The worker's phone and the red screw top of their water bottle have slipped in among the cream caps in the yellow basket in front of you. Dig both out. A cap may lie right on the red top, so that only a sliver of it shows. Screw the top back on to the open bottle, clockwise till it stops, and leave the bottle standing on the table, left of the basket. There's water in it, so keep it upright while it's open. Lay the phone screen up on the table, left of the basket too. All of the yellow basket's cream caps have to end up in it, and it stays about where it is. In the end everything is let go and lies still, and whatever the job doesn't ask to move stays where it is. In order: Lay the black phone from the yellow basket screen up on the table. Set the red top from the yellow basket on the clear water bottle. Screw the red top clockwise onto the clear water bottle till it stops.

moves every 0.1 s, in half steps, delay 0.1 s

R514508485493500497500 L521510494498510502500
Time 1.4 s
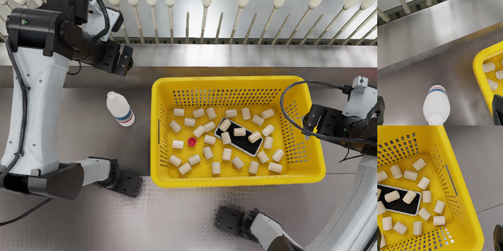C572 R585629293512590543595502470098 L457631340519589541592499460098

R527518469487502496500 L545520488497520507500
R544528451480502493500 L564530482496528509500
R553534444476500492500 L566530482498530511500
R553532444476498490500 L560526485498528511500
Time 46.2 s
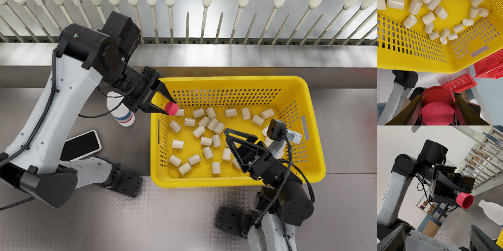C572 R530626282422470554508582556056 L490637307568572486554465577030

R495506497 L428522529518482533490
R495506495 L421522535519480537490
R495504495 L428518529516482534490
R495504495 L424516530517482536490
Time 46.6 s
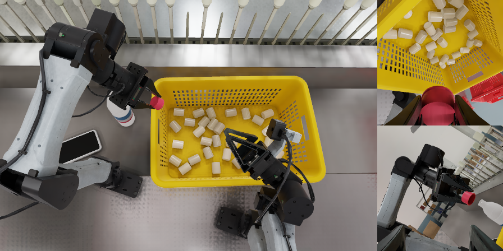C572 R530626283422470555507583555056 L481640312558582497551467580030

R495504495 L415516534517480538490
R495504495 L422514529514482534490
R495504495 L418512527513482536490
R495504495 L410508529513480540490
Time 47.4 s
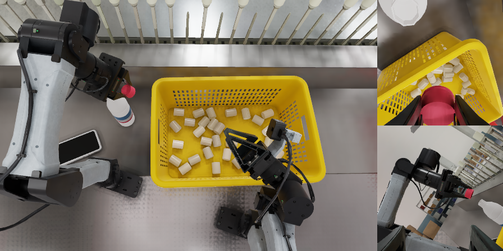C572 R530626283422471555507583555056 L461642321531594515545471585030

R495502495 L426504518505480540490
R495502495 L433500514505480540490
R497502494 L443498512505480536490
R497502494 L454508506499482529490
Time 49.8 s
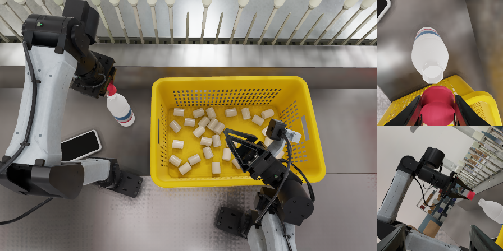C572 R530626283421471555507583555056 L449647323505599513539486591030

R495502495 L496504499
R495502495
R497502494
R497502494
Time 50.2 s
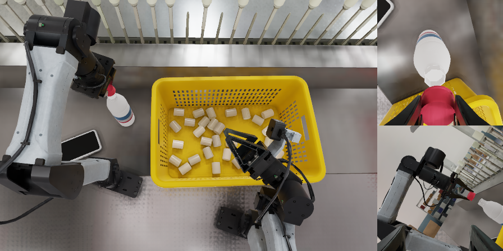C572 R530626283421471555507583555056 L448647323503599513539487591030

R497502494
R495502495
R495502495
R497502494
R497502494
R497502494
R495502495
R495502495
R497502494 L500504500498500500490
R497502494 L498510500494500501490
R497502494 L498512502492500501490
R495502495 L496516503488500500490
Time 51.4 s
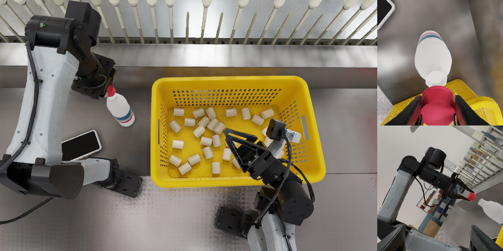C572 R530626283421471555507583555056 L448648323503599512539488591030

R495502495 L496520503486500501490
R497502494 L496518503486502501490
R497502494 L496518501486502501490
R497502494 L496520501486502501490
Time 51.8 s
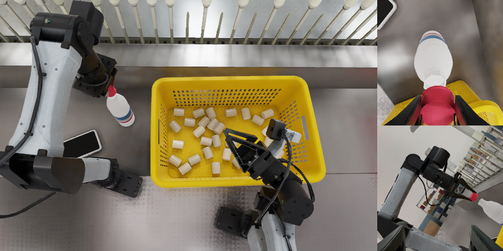C572 R530626283421471555507583555056 L448650324502600508539492592030

R495502495 L494518499486502501490
R495502495 L493520497490502500490
R497502494 L495522497492502499490
R497502494 L495518497494500499490
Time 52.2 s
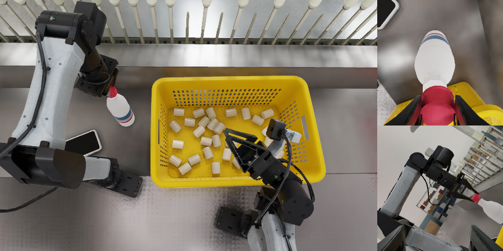C572 R530626283421471555507583555056 L448653324502600503539497592030

R497502494 L496516501
R497502494 L494518501
R495502495 L494516499
R495502495 L496516499
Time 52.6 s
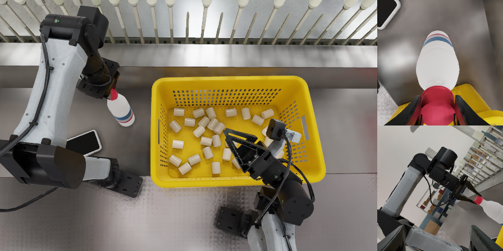C572 R530626283421471555507583555056 L448656324501600502539498592030

R497502494 L496514501
R497502494 L496512499
R497502494 L495514497
R495502495 L495520497
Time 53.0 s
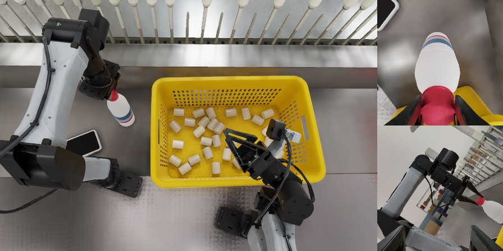C572 R530626283421471555507583555056 L448657324501600504539496592030

R495502495 L500500500500500500490
R497502494 L500500500
R497502494
R497502494
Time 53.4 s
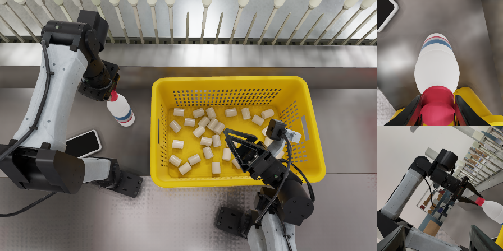C572 R530626283421471555507583555056 L448657324501600505539495592030

R495502495 L498502500498546500490
R495502495 L498500500498594502490
R497502494 L503498504498602502490
R497502494 L505498507498592502490
R497502494 L503498508498608502490
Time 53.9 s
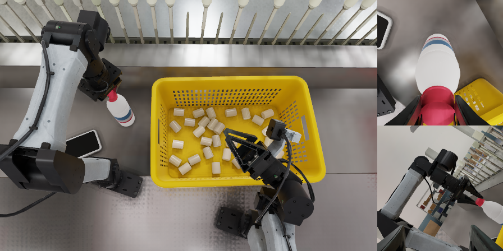C572 R530626283421471555507583555056 L448657325502600504571496571030

R497502494 L503496508499632504490
R497502494 L505496507499622504490
R495502495 L509494506498602502490
R495502495 L507494507498614502490
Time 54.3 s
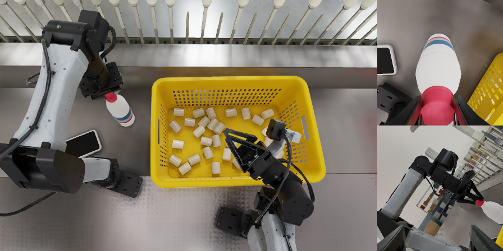C572 R530626283421471555507583555056 L449657326502600503597497524030

R497502494 L505494507499634504490
R497502494 L505494507501624504490
R497502494 L509492504500602502490
R497502494 L507494503498614502490
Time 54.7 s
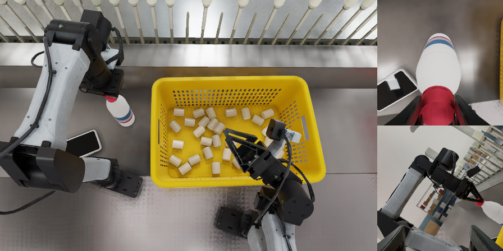C572 R530626283421471555507583555056 L450657327502600501595498469030

R495502495 L505492505499634504490
R495502495 L505494503500624502490
R497502494 L507494503500602502490
R497502494 L504494501500614502490
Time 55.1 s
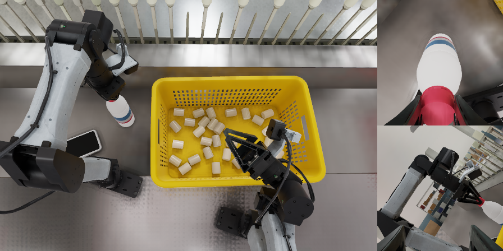C572 R530626283421471555507583555056 L452657327501600500564499424030

R497502494 L504494501498634502490
R497502494 L504494497498624502490
R495502495 L505492495500604500490
R497502494 L506490497500614500490
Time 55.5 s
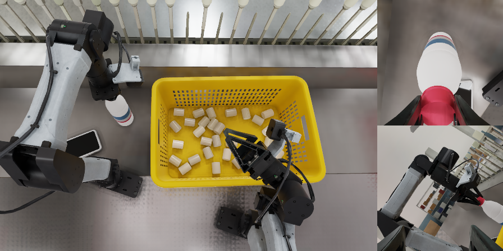C572 R530626283421471555507583555056 L453657326499600500515500401030

R497502494 L506490497498636502490
R497502494 L505490495498624502490
R497502494 L505490493500604500490
R495502495 L503490495500568498519
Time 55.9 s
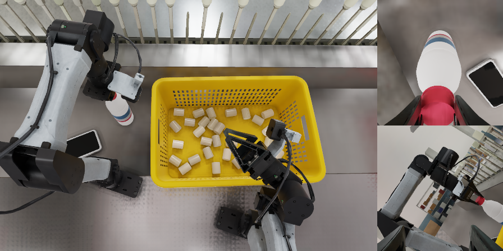C572 R530626283421471555507583555056 L454657325497600500460499408030

R495502495 L503490495500540498519
R497502494 L503490495500522498513
R497502494 L503490495500512498500
R497502494 L504490497502508498500
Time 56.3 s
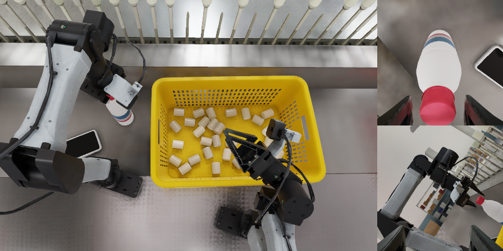C572 R530626283421471555507583555056 L453656325496600500447498415049

R497502494 L506490497501506496500
R497502494 L506490497501506496500
R495502495 L506490497501504496500
R495502495 L506492497
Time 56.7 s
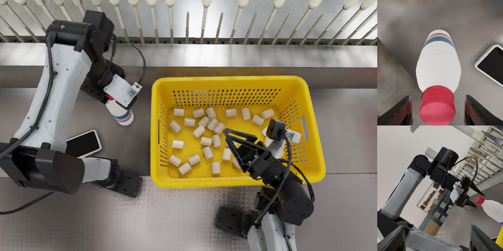C572 R530626283421471555507583555056 L453656325496600500446498416049

R497502494 L506492497
R497502494 L500500500500500500500
R497502494
R497502494
R495502495
R497502494 L504500497
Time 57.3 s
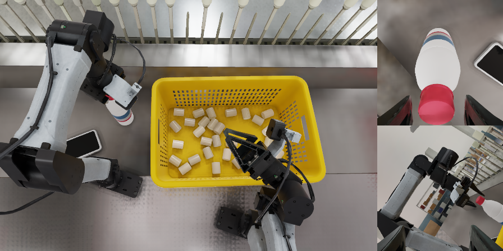C572 R530626283421471555507583555056 L453656325495600500446498416049

R497502494 L504500497
R497502494 L504500497
R497502494
R495502495
R495502495
R497502494
R497502494
R497502494
R497502494
R497502494
R495502495
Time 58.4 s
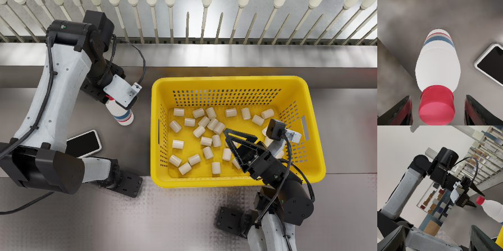C572 R530626283421471555507583555056 L453657325496600500446498416049

R497502494
R497502494
R497502494
R497502494
R497502494
R495502495
R497502494
R497502494
R495502495
R497502494
R497502494
R497502494
R497502494
R495502495 L500500502502454500540
R495502495 L500500500502408498540
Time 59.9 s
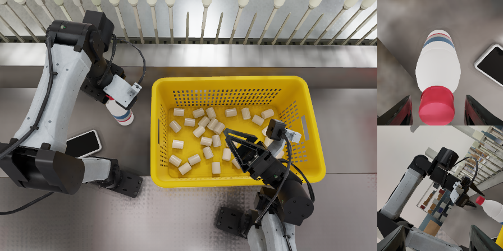C572 R530626283421471555507583555056 L453656325496600500449498414070

R497502494 L500500500504370497528
R497502494 L500500500503352495511
R497502494 L498500500503342495505
R497502494 L498500502503338495500
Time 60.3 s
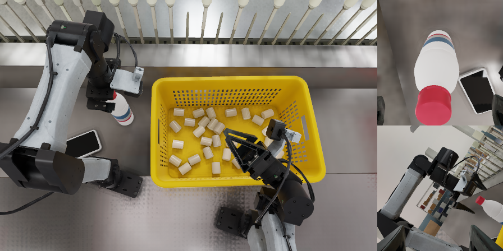C572 R530626283421471555507583555056 L453656326498600500510500401098

R497502494 L500500500503334495500
R497502494 L498500500503332495500
R497502494 L498500500503332495500
R495502495 L498500500503332495500
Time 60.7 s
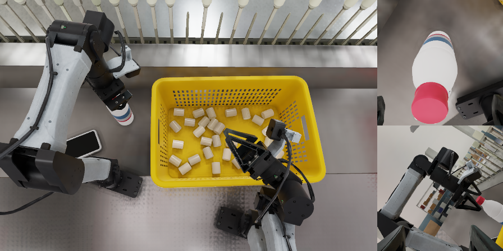C572 R530626283421471554507583555056 L451656326500600501578500437098

R481506506504492491500 L498500500503332495500
R467508518511488484500 L498500500504332497500
R447510534520482474500 L496500501504332497500
R437506542530480466500 L496500501504332497500
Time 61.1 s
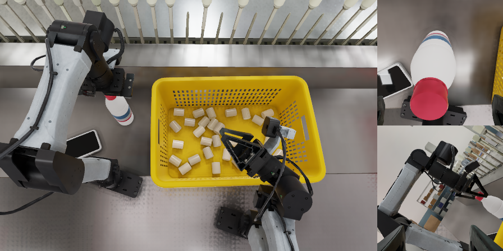C572 R525629287415476547508583555056 L450656325501600503598498522098

R429504544540480462500 L496500501504332497500
R426504542545478459500 L496500501504332497500
R426508542548478461500 L496500501504334497500
R426504538554476462500 L496500501504334497500
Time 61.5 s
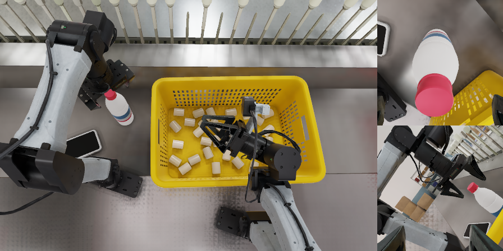C572 R515632295407487536513577563056 L450656324500600504561496579098

R449500524546482473500 L496500501502378500500
R449502524546480473500 L494504501500418488500
R440508529542478472500 L494510501502450475500
R449504524539480479500 L494508501502470475500
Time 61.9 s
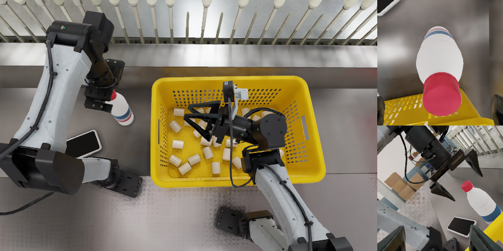C572 R506634302403497525517566573056 L450658322504600504515495599098

R447504524545478480500 L496508503503478471500
R440508529542476476500 L499512504504482467500
R447506524537478481500 L498510502503488473500
R446504526546476483500 L501514504504490469500
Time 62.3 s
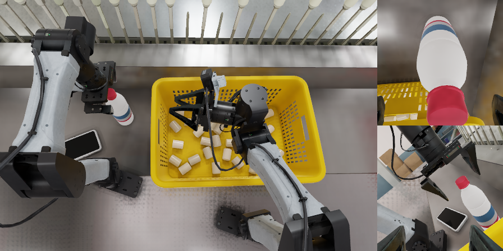C572 R497638308401507515516555582056 L449660322518598506503493600098

R439506532545472482500 L499518506506490464500
R448506526540476485500 L499516504505492471500
R444508527546474483500 L501516504506494468500
R439508532546472483500 L501518506508492464500
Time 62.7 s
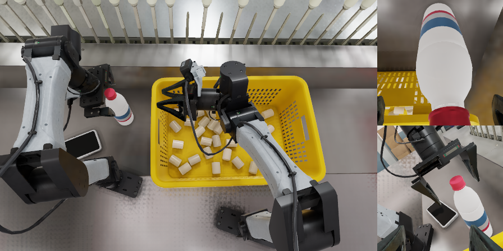C572 R490640313402517505512545588056 L449663322533594509496492600098

R446504528543474488500 L499516506507492470500
R445512532546474487500 L503520508506492468500
R439514536546472483500 L504526509508490464500
R447510532543476488500 L501520508505492471500
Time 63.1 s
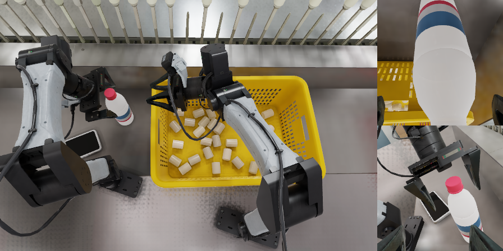C572 R481643319404527494504534594056 L449668322548587514488491599098

R445518532546474485500 L504522509506492466500
R443522533543474482500 L502528512507490462500
R452518527541478488500 L501526508504492469500
R453524519541476488500 L506526511506492466500
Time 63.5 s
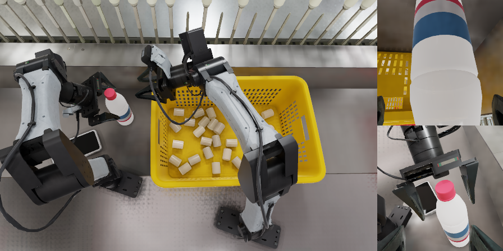C572 R473646324408537487494519598056 L450673321561577517481493598098

R458522514534476486500 L507528515508488464500
R461516511531478490500 L504524511504490469500
R462522505525482493500 L506520509505490471500
R467520500518488497500 L504518513507490472500
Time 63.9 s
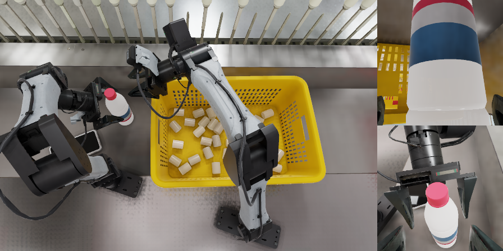C572 R469648326412545484486508599056 L451677322571567522476494597098

R467520496512490498500 L504522511505490473500
R471518495508492497500 L502516510504492477500
R473516497506494499500 L500510510503492481500
R475516496 L498508511503494485500
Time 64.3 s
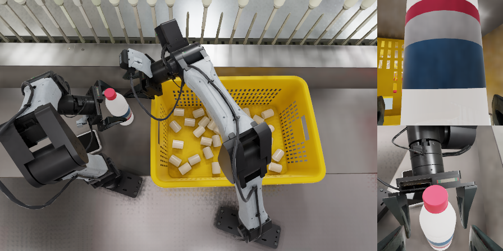C572 R465650326413547484483504599056 L452681323577559526472495596098

R475516494 L498510509502494487500
R476520492 L497510507502494487500
R482522491495496497500 L497506507502494491491
R486524492493498497500 L495504507501494494491
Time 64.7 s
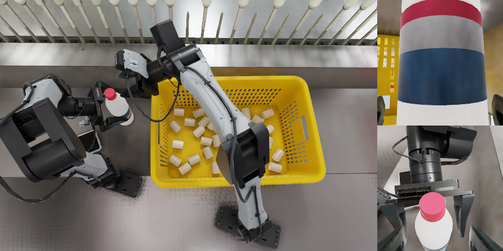C572 R463650326413547484482500598056 L453682324579554527470496595094

R491520494493498497500 L493502507501496496482
R491516494494498499500 L493502505499496496482
R491516494494498499500 L493504505499496496482
R491516494494498499500 L493504505500496498482
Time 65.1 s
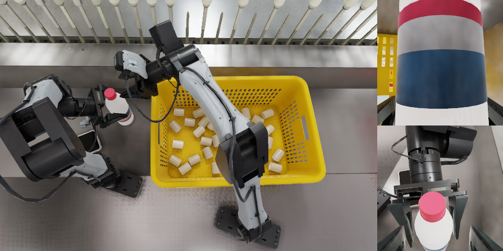C572 R463650326413547484483500598056 L453682324580554528470495595068

R491516494494498499500 L493504505500496498482
R491516494494498499500 L492504503498496498482
R490516492494498499500 L492504503498496498482
R492516491494498499500 L492504503500496498491
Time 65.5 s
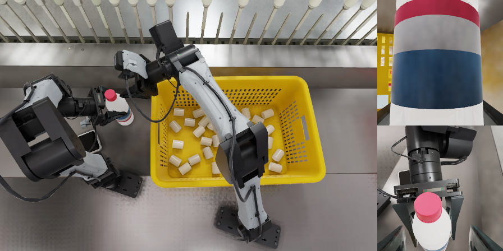C572 R463650326413547485483500599056 L453682324580553528470495595060

R492518491494496499500 L492504503500496498491
R492518491493496497500 L492508503500496498491
R492518491493496497500 L492512503
R491516494496496499500 L494512501
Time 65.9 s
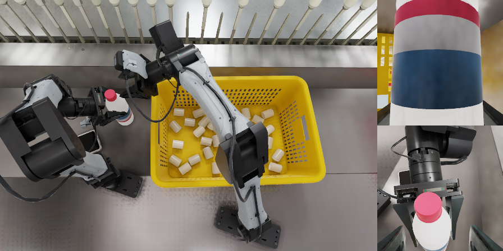C572 R463651326414548484483502598056 L453682324580553528470495595060

R491512494 L494510501
R491508494 L494510501
R491510494 L494510501
R491508494 L494510501
R491508494 L494510501
R491510494 L494510501
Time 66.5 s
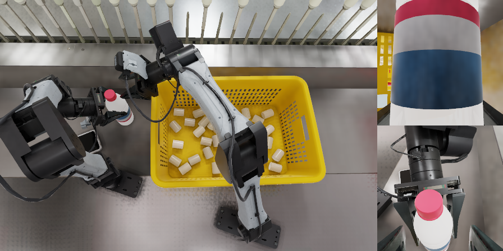C572 R463651326414548484483502598056 L453682324580552529468495595060

R491508494 L496510499
R491508494 L496510499
R491508494 L498510498
R491508494 L498510498
R491510494 L498510498
R491508496 L498510498
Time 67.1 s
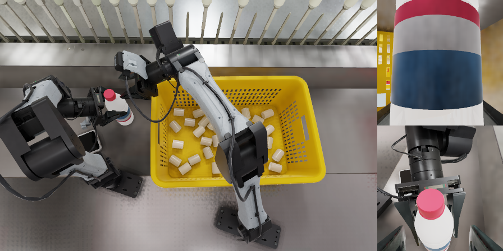C572 R462651325414548483483502598056 L453682324580552530468496595060

R493506497 L498510498
R495502497 L498510498
R495500497 L496510499
R495500497 L498510498
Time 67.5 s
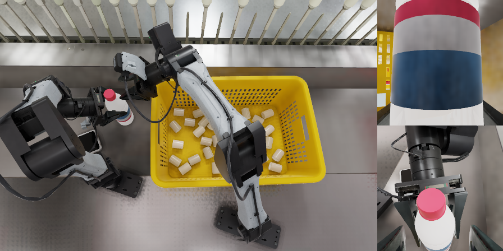C572 R462652325414548483482503598056 L453682324580552530468496595060

R495500497 L496510499
R495500497 L496510499
R495500497 L496510499
L496510499
L496510499
L498510498
L496510499
L496510499
R486502492 L496510499
R475506486 L496510499
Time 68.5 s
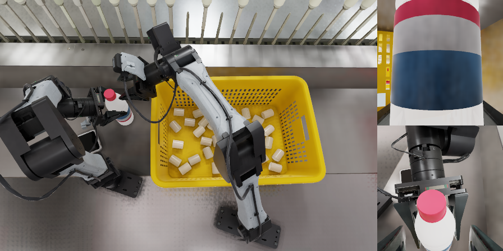C572 R461652325414548483481502598056 L453682324580551530468496594060

R470508483 L496510499
R475518484491502498500 L496510499
R484524491491506496500 L496510499
R489530494491506494500 L496510499
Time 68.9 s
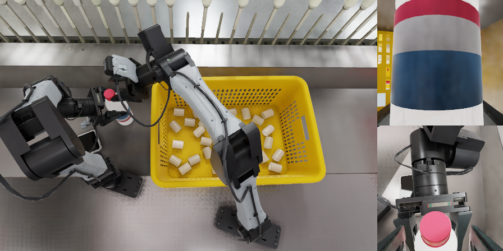C572 R455651323413545482479498598056 L453682324580551530468496594060

R493532493488506492500 L496510499
R491528496491506494500 L496510499
R492532499493506493500 L496510499
R492536499490506492500 L495510497
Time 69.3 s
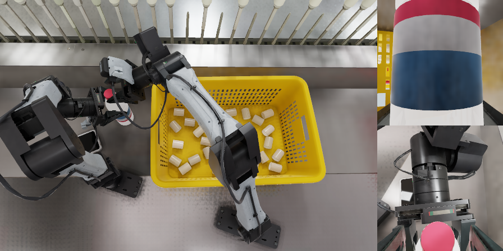C572 R453651322413545482479498598056 L453682324580551530467496594060

R498536500490506492500 L495510497
R500532502492508491500 L496510499
R505524503495508493500 L497510496
R504524501493506493500 L495510497
